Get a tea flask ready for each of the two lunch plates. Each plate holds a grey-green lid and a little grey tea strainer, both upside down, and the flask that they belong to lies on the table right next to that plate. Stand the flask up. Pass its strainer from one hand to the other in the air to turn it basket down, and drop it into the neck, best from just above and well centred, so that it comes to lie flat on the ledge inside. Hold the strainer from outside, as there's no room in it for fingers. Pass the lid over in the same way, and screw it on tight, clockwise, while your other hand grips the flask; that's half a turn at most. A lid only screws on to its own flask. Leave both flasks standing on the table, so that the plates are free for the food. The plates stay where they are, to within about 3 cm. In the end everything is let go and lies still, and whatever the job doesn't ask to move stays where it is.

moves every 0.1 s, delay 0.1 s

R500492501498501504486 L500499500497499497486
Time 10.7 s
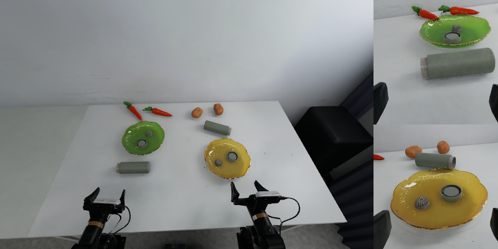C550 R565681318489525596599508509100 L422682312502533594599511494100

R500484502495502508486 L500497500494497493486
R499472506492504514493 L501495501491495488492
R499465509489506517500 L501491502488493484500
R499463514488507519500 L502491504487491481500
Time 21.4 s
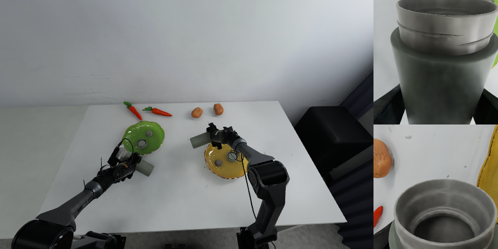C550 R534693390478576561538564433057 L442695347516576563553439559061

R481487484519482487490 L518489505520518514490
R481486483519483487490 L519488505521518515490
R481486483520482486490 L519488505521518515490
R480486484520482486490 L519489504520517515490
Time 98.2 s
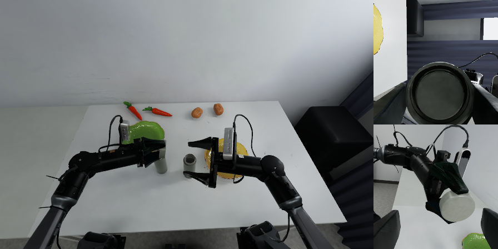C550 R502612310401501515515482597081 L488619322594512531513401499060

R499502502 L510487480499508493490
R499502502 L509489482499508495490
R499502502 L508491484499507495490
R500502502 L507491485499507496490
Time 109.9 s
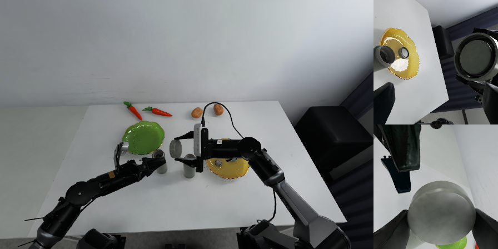C550 R495625326409536521495440580061 L482632317580528553547415475086

R501533522510495477490 L485529523520489516500
R501533520510494477490 L486527523520491516500
R502533520510494477490 L486525522521492516500
R502533519509494477490 L487524521522493515500
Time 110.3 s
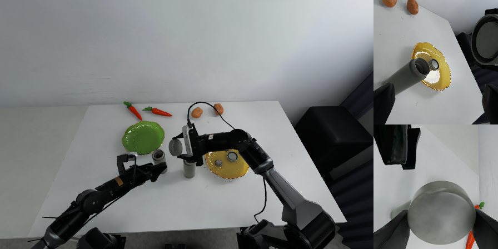C550 R495634333419554521474434571061 L478645322569534564565432465086

R503533519509493477490 L488525521522494515500
R503533518509493477490 L488525521522495515500
R503533518509493477490 L489524521522496516500
R503533518509493477490 L489527521521498517500
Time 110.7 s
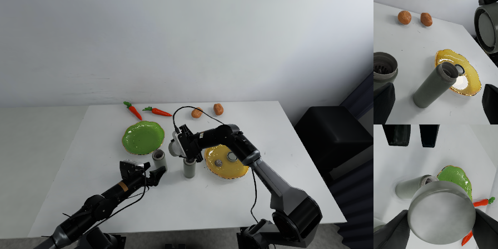C550 R495643339432570521452436560061 L474655326561533572577454456086

R503532518509492477490 L489527521521499517500
R504531518509492477490 L490528520520501516500
R504530518509492478490 L491529520519502516500
R504521513507495485490 L494517515514502510500
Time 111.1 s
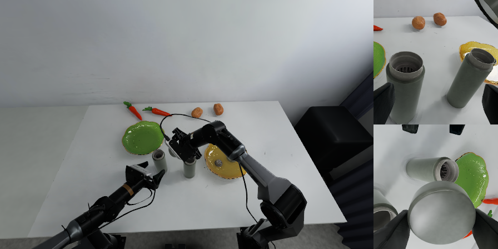C550 R495652344448583522432444548061 L470668332554534577584483448086

R504515510505497489490 L494517515511503508500
R503511509504498491490 L493522516510504508500
R503511509504498491490 L493526516509505509500
R503509507503499493490 L494528515506506506500
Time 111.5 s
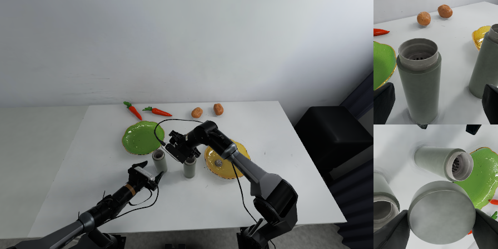C550 R496657346457587524424451541061 L467678336552536577583500444086

R503506505502500496490 L494525514504506502500
R502503504 L496521513503506499500
R502502504 L498516510502506498500
R502502504 L498510508502504497500
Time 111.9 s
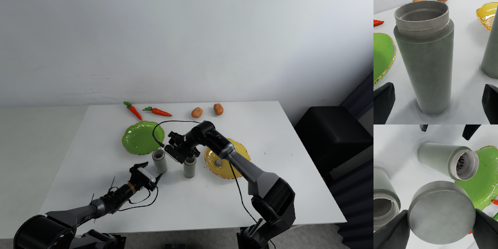C550 R496658347460588525421453540061 L465690340555540574578507438086

R502503503 L498507507501503496500
R502503503 L499504507501502495500
R502503503 L499502507501502495500
R503503504 L500500507502501494500
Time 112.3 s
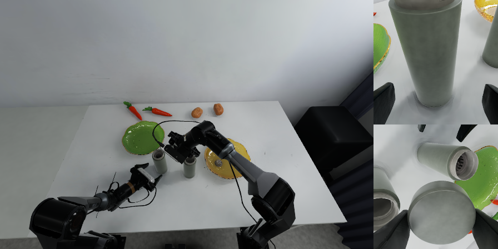C550 R495658347460588525421453540061 L464696341558542570576504435086

R503503504 L500498508502501494500
R503503503 L499497509502501494500
R503503504 L499497509502501495500
R503503504 L500495508503501495500
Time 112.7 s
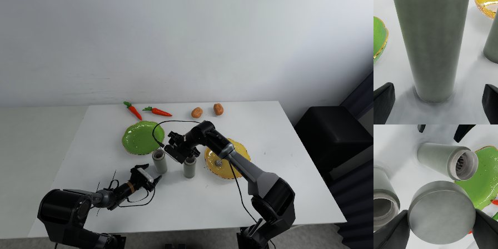C550 R495658347460588525421453540061 L463699341560542568575501434086

R503503504 L500492508503500495500
R503503504 L500490507504499495500
R503503504 L501490507504499495500
R502503503 L501490507504499495500
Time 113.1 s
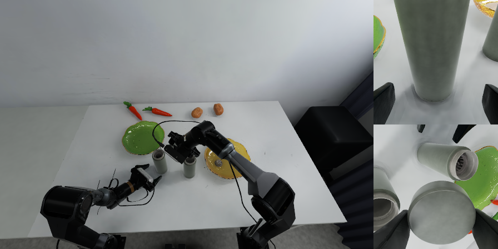C550 R495658347460588525421453540061 L464700342561542567574500432086

R501502502 L500490506504499496500
R501502502 L500490506504499496500
L500490507504499496500
L500490507504499496500
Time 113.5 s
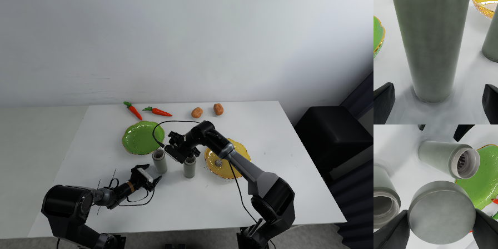C550 R496658347461588526421453539061 L464700342562542567574500432086

L499490506504499496500
L499490507504499496500
L500490507504499496500
L500490506503499497500
L500490506503499497500
L500491506503499496500
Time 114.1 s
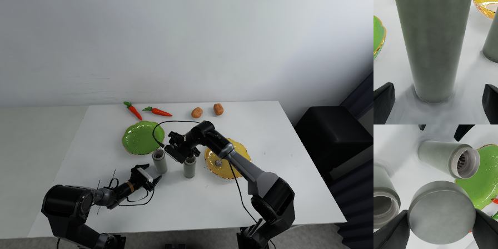C550 R496658348461588526421453539061 L463700342561541567574500433086

L500490506504499496500
L500490506504499497500
L501490506504499497500
L501490506504499496500
L500490506504499497500
L500490506504499497500
L500490506504499496500
L500490506504499496500
L500490506504499496500
L500490506504499497500
L500490506504499497500
L500492505503499497500
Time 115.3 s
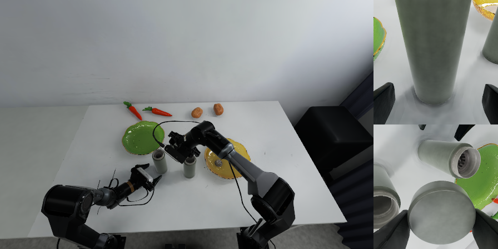C550 R496658348461588526421453540061 L464699342562541567574500433086

L500492505503499497500
L500492505503499497500
L500493505502499497500
L499493505502499498500
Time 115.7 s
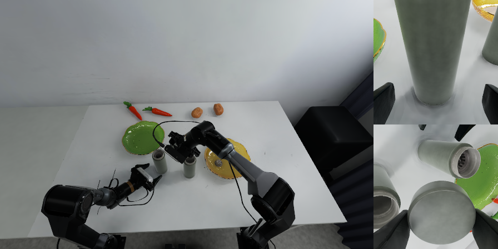C550 R496658348461588526421453540061 L464699342562540568574500432086

L499493505502499498500
L503503510502499498500
L507511516502499498500
L513513523502499498500
L517510527504498497500
L518507527504498497500
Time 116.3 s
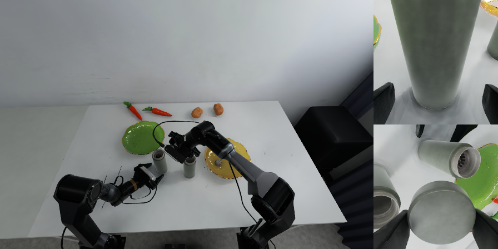C550 R496658348461588526421453540061 L466704346562541567573500432086

L517505526503498497500
L511500518503498498500
L505497511502498498500
L500496506502498498500
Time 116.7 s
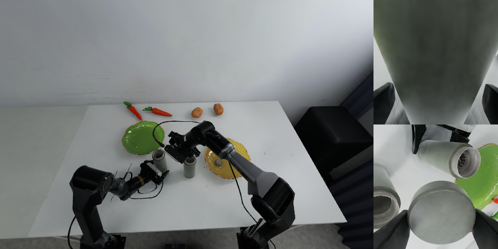C550 R496658348461588526421453540061 L471707352562540568574500432086

L499496505
L499496505
L499495505
L499495505
L499495505502499498460
L500496505502499498460
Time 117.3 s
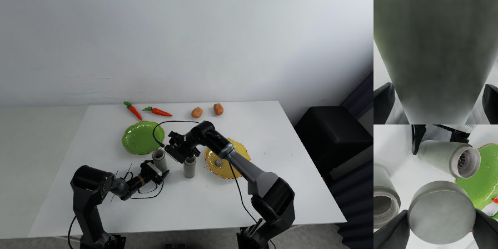C550 R496658348461588526421453540061 L471707353562540568574500433079

L500496504501499499460
L500497502501499499460
L499497503501499499460
L499497503501499499460
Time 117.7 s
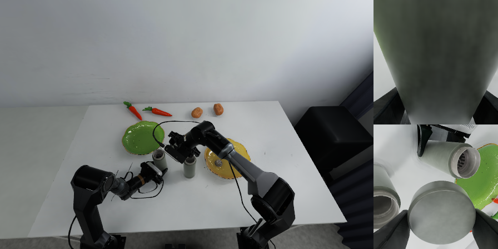C550 R496658348461588526421453540061 L472707353562539568574500433061

L499489502503499501490
L499481502505499503490
L500480501509499509490
L501481500513499513490
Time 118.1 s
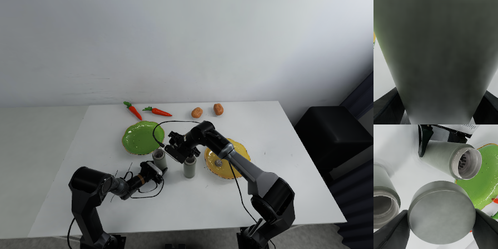C550 R496658348461588526421453540061 L471705353560540569574503433061

L500484499515500516490
L499486498516500517490
L499486498515499518490
L499485498515499518490
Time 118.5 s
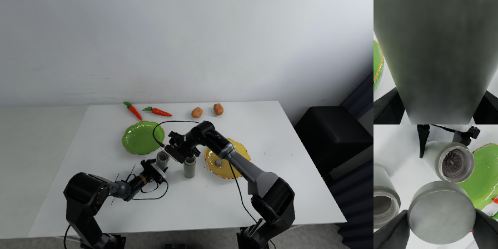C550 R496658348461588526421453540061 L472701353554540574570528434061

L498490499512499514490
L498495499510499510490
L498496499506499505490
L499495500504499502490
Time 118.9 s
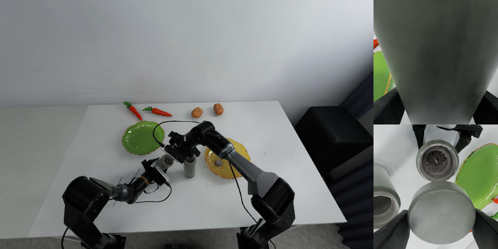C550 R496658348461588526421453540061 L472700353547541578563546438061

L499494501
L499494500
L500494500
L500494500
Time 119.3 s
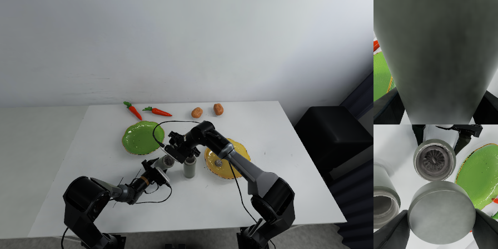C550 R496658348461588526421453540061 L471700353546541579562549439061

L500494500
L500494500
L500494500
L500494500
L500494500
L500495500
L500495501
L500495501
L500496501
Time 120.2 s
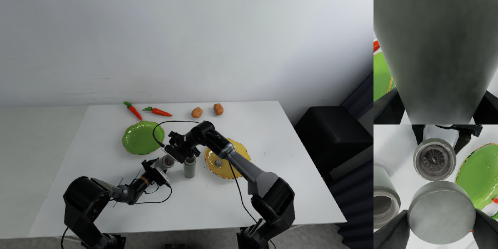C550 R496658348461588526421453540061 L471700353546540579563549439061

L500496501
L500496501
L500496501
L500496501
L500496501
L500496501
L500497500
hold
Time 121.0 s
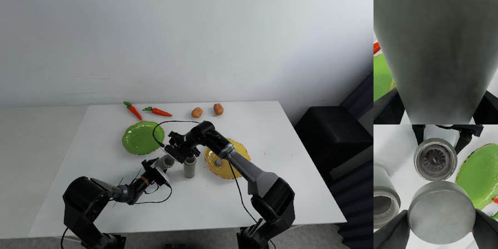C550 R496658348461588526421453540061 L472699353546540580563549440061

hold
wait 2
R493507492
R485515485501501500490
R481521483
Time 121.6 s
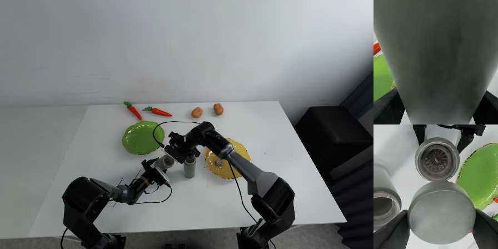C550 R495662346462589526421454541061 L472698353546539580563549440061

R480518484
R484511488503500503490
R488509496503500502490
R491507500
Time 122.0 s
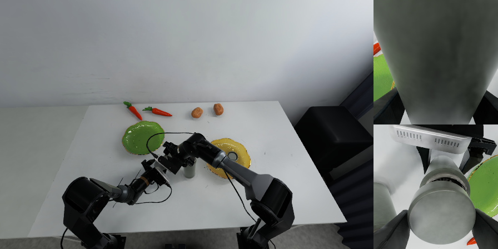C550 R490668342462589526421454541061 L471699353546539580563549440061

R493507502
R494508501
R495511501
R496512503
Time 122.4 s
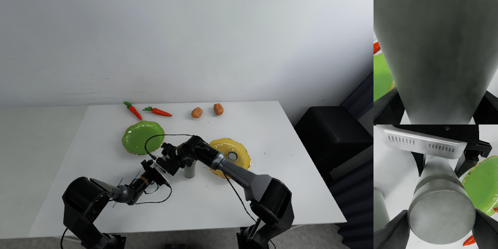C550 R487670342460587528422452540061 L471699353545540580564548440061

R497511504
R497510503
R497509503
R498509502
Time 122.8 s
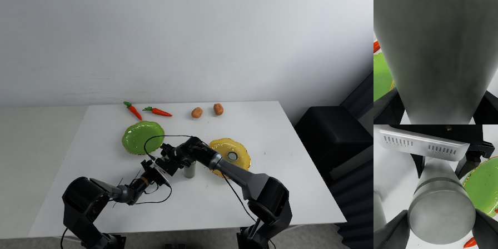C550 R487671343460587528422451540061 L471699353545540580564548440061

R499508501 L502498500
R499507501 L502498501
R499507501 L502498501
R499507501 L502498501
R499507501 L502498501
R499507501 L502498501
R500507501 L502498500
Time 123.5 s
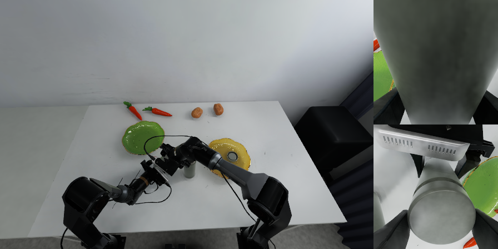C550 R486672343460587528422451540061 L470700353544541580564548440061

R500505500 L503497500
R500505500 L503496500
R500505500 L503496500
R499508501 L503496500
R497511502 L503496500
R498510501496507502490 L504496500
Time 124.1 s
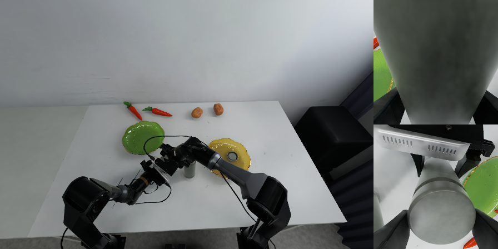C550 R486672343460587529422451539061 L470700353544542580564547440061

R499509500492514505490 L505494501503502499490
R500508500490520507490 L506493501503502499490
R500507500489523508490 L506492501503502498490
R501506499488523508490 L506491501504503498490
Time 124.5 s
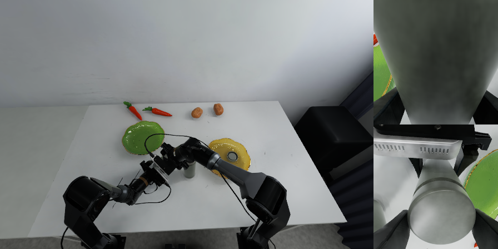C550 R486674343460587528431451553061 L469701352543543579564547440061

R501506499489523508490 L507491501504502498490
R501504499489522507490 L506491501503502498490
R501503499489522507490 L506491501503502498490
R501502499490522507490 L506492501503502498490
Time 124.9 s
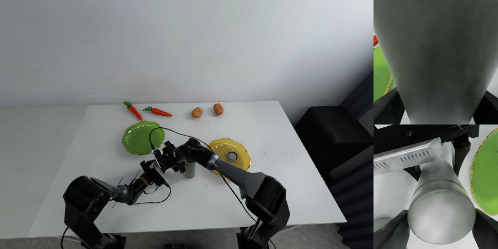C550 R486676342460587528455455577061 L469701352543543579564548440061

R502501498490523508490 L506492501503502498490
R502501498489523508490 L506491501503502498490
R501501498489523508490 L506491501503502498490
R501500498489524509490 L506490501503501497490
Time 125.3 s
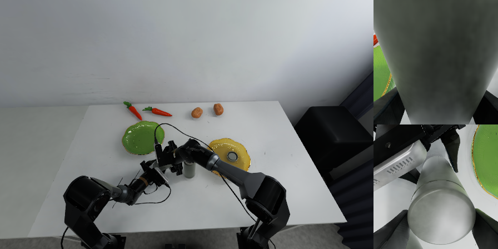C550 R486676341460588528475461588061 L469701352543543579563548439061

R501500498489524509490 L506490501503501497490
R501500498489524509490 L506491501503502497490
R500500499490524508490 L506490502503501497490
R500499499490524508490 L506490502503501497490
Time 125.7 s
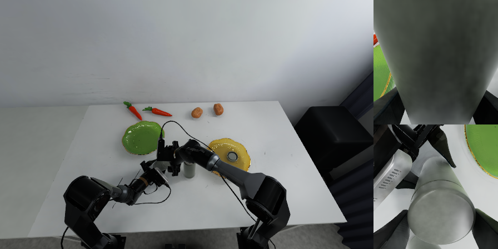C550 R486677340460588527502471596061 L469702352543543579563548439061

R500499499490523508490 L506490502503501497490
R500499499489523509490 L506489502503501497490
R500499499489523509490 L506490502503501497490
R500499499489524509490 L506490502503502497490
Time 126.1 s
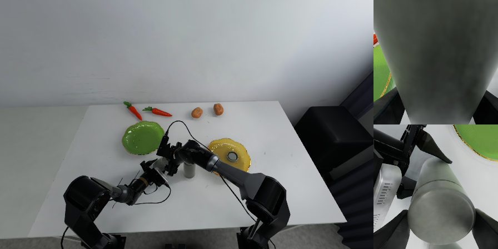C550 R485677339461588528527482595061 L469702352543543579563548439061

R500499499489525509490 L506490502503502497490
R500499499489525509490 L506489502503501497490
R499498499489525509490 L506489502503501497490
R499498500489526510490 L506489502503501497490
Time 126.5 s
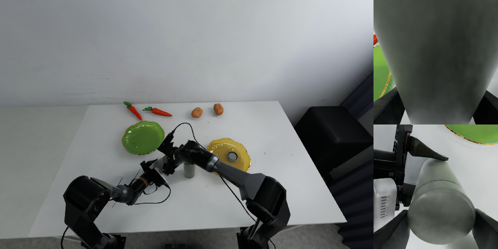C550 R485677337461588527549495587061 L469702352544543579562549439061

R498498501488528511490 L506489503503500496490
R498497501488529511490 L506489503503500496490
R498497502488529511490 L506489503503500496490
R498497503488529511490 L506489503503500496490
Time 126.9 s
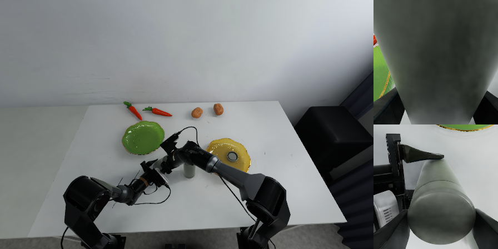C550 R484677336462588527568507573061 L470702352544544578562549438061

R498496503488529512490 L505489503503500496490
R498496504488530512490 L505488504503500496490
R500500500500500500490 L505488504503500496490
R500500500500500500490 L505488504503500495490
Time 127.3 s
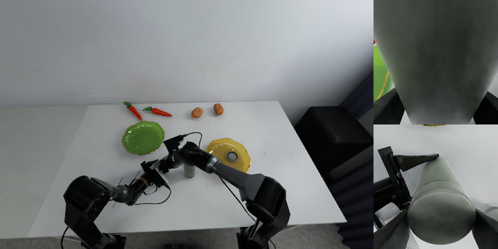C550 R483677335462589526582519555061 L470702351544544578561549438061

L505488504503500495490
L505488504503500495490
R500500500499502501490 L505488504503500495490
R500500500497506502490 L505488504503499495490
R500500500496509503490 L504488504503499495490
R499500500495512504490 L505488504503500495490
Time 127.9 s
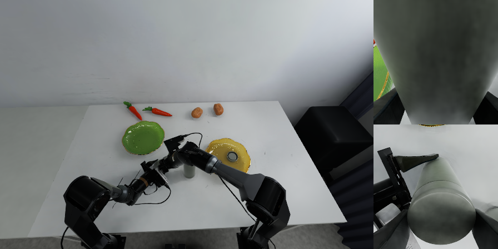C550 R483677335462589526582520554061 L470702351544544578561549438061

R499499500493515505490 L505488504503500495490
R500499501492517506490 L505487504503500495490
R500499501494514506490 L505487505503500495490
R500500500500500500490 L504487505504499495490
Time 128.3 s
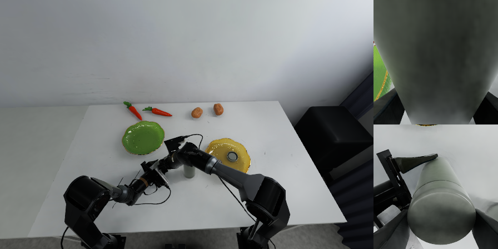C550 R483677334463589527584521550061 L470703351545544578561549437061

R500500500 L504487505504499495490
L504486505504499495490
L504486505504499495490
R500500500499501501527 L504486505504499495490
R500500500499501501527 L505486505504499495490
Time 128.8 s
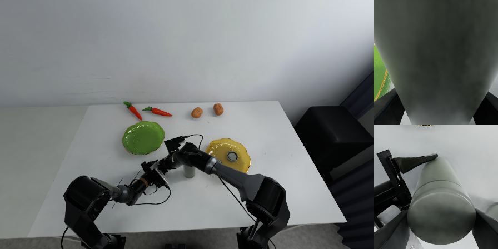C550 R483677334463589527584521549063 L470702351545544578561549437061

R500500500499501500521 L504487505504499496490
R499497498 L502494504
R498495497 L501496504
R498494497 L500497503
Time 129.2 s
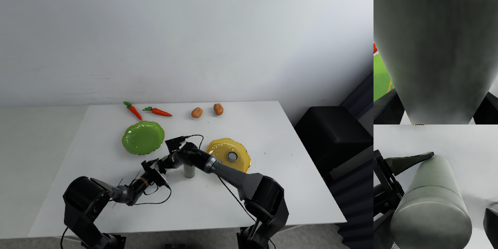C550 R483679336464589526586521547086 L471699352546540579562549439061

R498494496 L500498503
R503482493 L500498504
R508471489 L500498504
R519463490503499502500 L499498504
R528457494506499504500 L499499503
R533459498507498504500 L498500503
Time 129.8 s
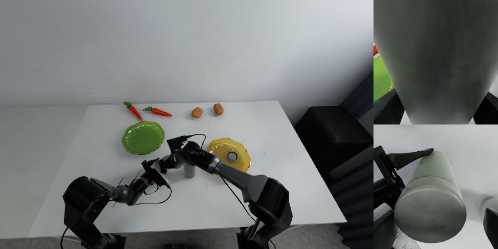C550 R486674334463589527586521547086 L472699352547539579562549439061

R538468502508499503500 L498501503497499497490
R541472505509500503500 L497502503495498495490
R541474506510500503500 L497503503494498493490
R527478504508499504500 L497503503495498495490
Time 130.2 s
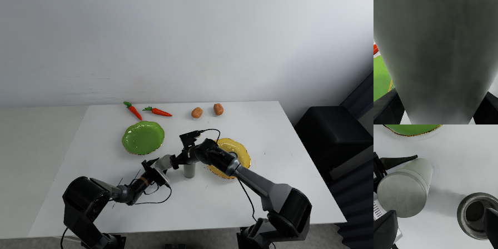C550 R499666337462586535586519548086 L472698352548539579564546438061

R528484504508500503500 L496504503494498494490
R532489506508500501500 L496505504492498492490
R539490508509501500500 L497506504490499490490
R527489505507500500500 L497506503492499492490
